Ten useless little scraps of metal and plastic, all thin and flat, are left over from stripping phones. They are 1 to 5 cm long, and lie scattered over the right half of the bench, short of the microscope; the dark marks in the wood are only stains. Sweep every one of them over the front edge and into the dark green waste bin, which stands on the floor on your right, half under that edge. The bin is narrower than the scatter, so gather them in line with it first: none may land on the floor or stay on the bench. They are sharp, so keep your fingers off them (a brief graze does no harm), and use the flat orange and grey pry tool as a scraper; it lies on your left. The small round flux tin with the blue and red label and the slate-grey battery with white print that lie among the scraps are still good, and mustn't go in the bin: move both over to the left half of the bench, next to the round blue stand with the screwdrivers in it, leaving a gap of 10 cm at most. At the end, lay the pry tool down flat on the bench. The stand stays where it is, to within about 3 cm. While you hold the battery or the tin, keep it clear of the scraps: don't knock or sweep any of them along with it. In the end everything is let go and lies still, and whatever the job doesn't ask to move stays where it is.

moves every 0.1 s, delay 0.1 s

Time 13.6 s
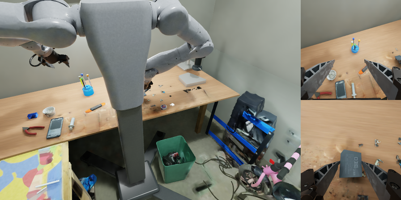C537 R480665487481591537588499548058e563570459 L372605466496583556600499508083e361519360

R473499504500496501490
R473499504500496501490
R468501505500494500490
R461499506501493501490
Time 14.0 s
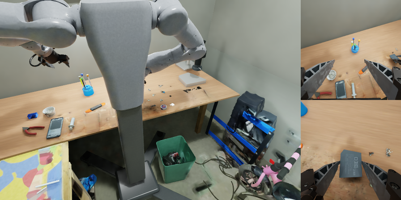C537 R468665489478591535584500554058e555574462 L372605466496583556600499508083e361519360

R474499502500495501490
R474499502500495500490
R468501504500494500490
R460499505500493501490
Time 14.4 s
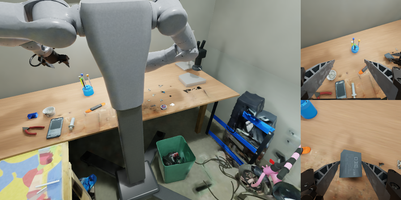C537 R457665491475591534580499561058e547578465 L372605466496583556600499508083e361519360

R474499503500495500490
R474499503500496500490
R468501504500494500490
R460499504500493501490
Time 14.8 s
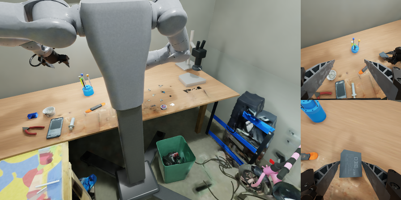C537 R445665492473591531575499567058e538580468 L372605466496583556600499508083e361519360

R474499503500495501490
R474499503500495501490
R469501505500494500490
R461498505501493500490
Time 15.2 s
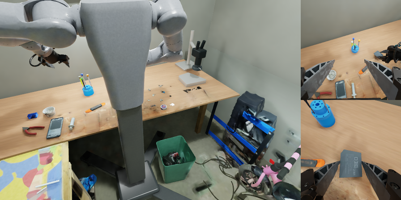C537 R434665494470591529569500572058e528581470 L372605466496583556600499508083e361519360

R474498503501495500490
R474499502500495500490
R469502504500494500490
R461500505501493501490
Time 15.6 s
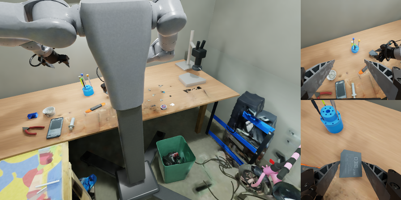C537 R422665495468591526563500578058e517580472 L372605466496583556600499508083e361519360

R468510505500495500490
R475519505500496500490
R486522503
R494521501
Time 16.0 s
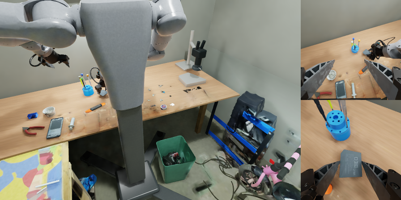C537 R411670498465591524558500582058e505579471 L372605466496583556600499508083e361519360

R498514500
R500509498
R499504498500500500515
R500502498500500500515
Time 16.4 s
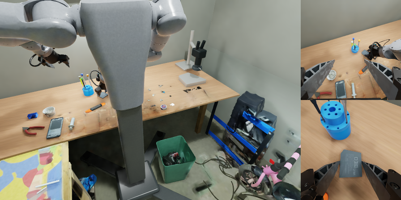C537 R410675498465591524557500582058e501580470 L372605466496583556600499508083e361519360

R500501498500500500512
hold
hold
hold
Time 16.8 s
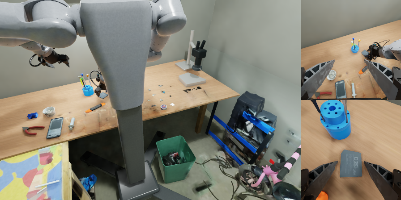C537 R410675498465591524558500582071e501580470 L372605466496583556600499508083e361519360

hold
R503482497
R506462495
R506452498
R507452499
R504472500
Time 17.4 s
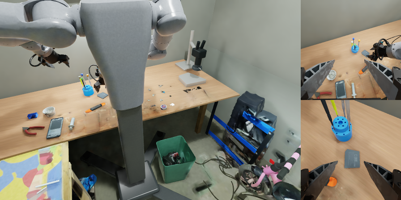C537 R412661495466591524557500582071e508578473 L372605466496583556600499508083e361519360

R501490502
R502499502
hold
hold
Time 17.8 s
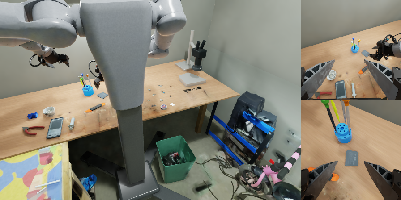C537 R413656495465591524557500582071e512578474 L372605466496583556600499508083e361519360

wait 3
R514501496
R528502492
R537506489500499500500
R525506492
R525506492
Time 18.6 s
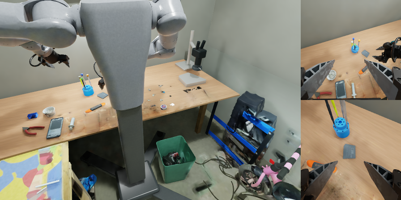C537 R422657493465590525557500582071e521578474 L372605466496583556600499508083e361519360

R529504489
R538506487500500500500
R525505492
R525505492500499500500
